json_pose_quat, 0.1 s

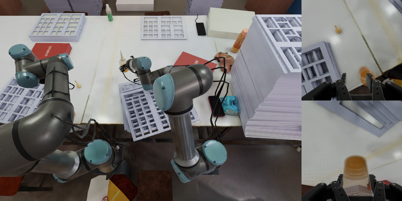R 611 219 143, 55 52 -65, -69 73 0, 59. L 351 592 204, 0 0 -100, -51 -86 0, 48. Camera -171 19 984, 51 1 -86, 1 -100 -1
{"right": {"position": [0.611, 0.219, 0.143], "rotation": [0.390, -0.336, 0.843, 0.154], "gripper": 0.059}, "left": {"position": [0.351, 0.592, 0.204], "rotation": [0.001, -0.965, 0.262, -0.002], "gripper": 0.048}}

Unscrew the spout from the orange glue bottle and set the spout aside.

{"right": {"position": [0.564, 0.347, 0.122], "rotation": [0.378, -0.393, 0.818, 0.180], "gripper": 0.020}, "left": {"rotation": [0.000, -0.965, 0.262, -0.001]}}
